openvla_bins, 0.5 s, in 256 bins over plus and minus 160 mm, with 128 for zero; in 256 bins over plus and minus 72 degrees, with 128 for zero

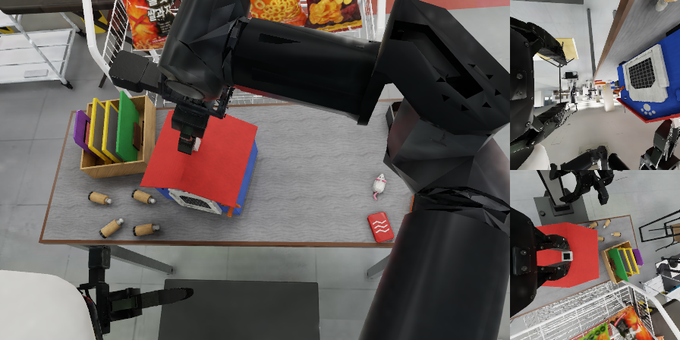R -129 -59 726, -22 28 93, 26 -91 33, 24. L -123 248 743, 98 -16 8, 3 -30 -95, 93. Camera 839, -12 -37 -92

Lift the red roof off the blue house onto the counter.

127 116 102 128 128 128 0 128 128 128 128 128 128 255
